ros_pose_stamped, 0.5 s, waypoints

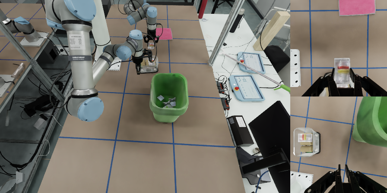R 327 -343 205, 0 0 -100, 14 -99 0, 20. L 412 56 149, 0 0 -100, 100 -1 0, 55. Camera 425 -1125 1021, -4 57 -82, 100 5 -1
right_pose: {position: {x: 0.3273, y: -0.3433, z: 0.2052}, orientation: {x: 0.998, y: 0.069, z: -0.001, w: 0.000}}
right_gripper: {position: 0.0203}
left_pose: {position: {x: 0.4120, y: 0.0560, z: 0.1493}, orientation: {x: -0.711, y: -0.703, z: -0.001, w: 0.002}}
left_gripper: {position: 0.0547}

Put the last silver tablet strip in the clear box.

right_pose: {position: {x: 0.3272, y: -0.3433, z: 0.2051}, orientation: {x: 0.998, y: 0.069, z: -0.001, w: 0.001}}
left_pose: {position: {x: 0.3640, y: -0.0947, z: 0.1230}, orientation: {x: -0.660, y: -0.751, z: 0.000, w: -0.001}}
left_gripper: {position: 0.0540}
